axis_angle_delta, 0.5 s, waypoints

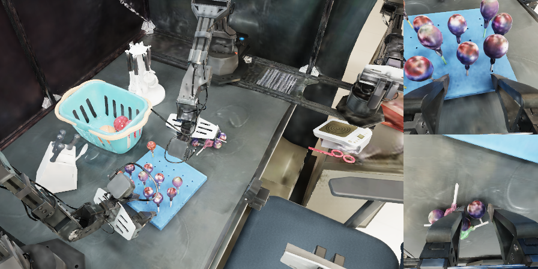R -101 -76 19, 3 -23 -97, 99 11 0, 33. L -90 189 24, -25 -79 -56, -95 31 -2, 63. Camera -426 516 782, 31 -60 -73, -89 -46 1

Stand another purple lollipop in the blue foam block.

right position: 0.0 0.0 0.0; rotation: 0.93 0.32 -0.16 0.1; gripper: 0.0
left position: 0.3 0.6 -1.2; rotation: 0.96 -0.16 0.22 2.9
